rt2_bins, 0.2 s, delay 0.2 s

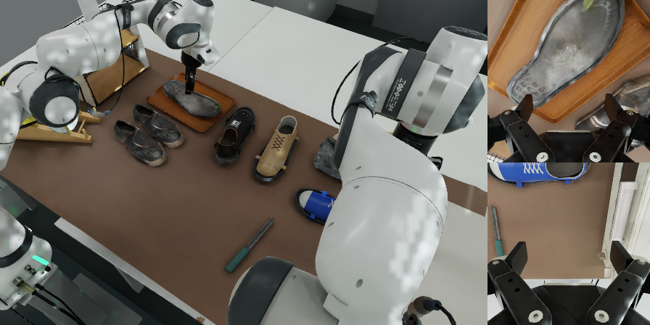R 532 -427 318, -16 -1 -99, 0 -100 1, 87. L 730 313 120, -7 25 -97, -81 -58 -9, 87. Camera -6 -375 965, 51 31 -80, 52 -85 1

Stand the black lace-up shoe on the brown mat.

0 128 128 128 128 128 128 1 122 107 129 124 125 154 0
